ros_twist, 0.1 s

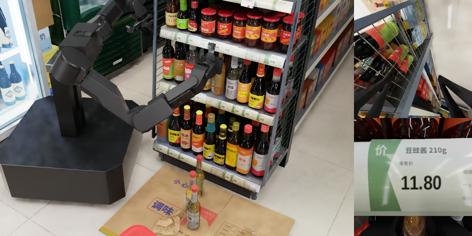R 605 38 670, 45 89 1, 89 -45 0, 34. L 264 296 662, 55 -1 -83, -58 72 -39, 99. Camera 582 -1615 1467, -8 82 -56, 99 10 0

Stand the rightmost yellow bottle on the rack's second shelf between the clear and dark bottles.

right_twist: {linear: {x: 0.000, y: 0.000, z: 0.000}, angular: {x: 0.00, y: 0.00, z: 0.00}}
right_gripper: {position: 0.000}
left_twist: {linear: {x: 0.000, y: 0.000, z: 0.000}, angular: {x: 0.00, y: 0.00, z: 0.00}}
left_gripper: {position: 0.099}
